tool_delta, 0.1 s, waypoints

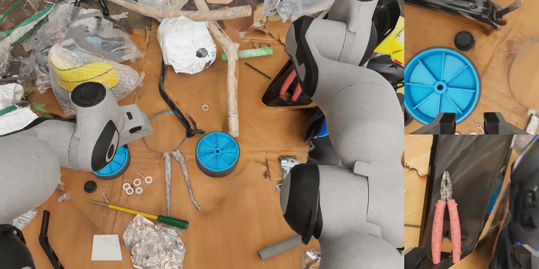R 341 816 579, 3 100 4, 88 -1 -48, 77. L -227 882 357, 0 100 -1, 91 0 41, 25. Camera 973, 0 91 41, 100 0 0

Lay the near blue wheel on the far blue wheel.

R500500500500500500501 L501396504500500468499
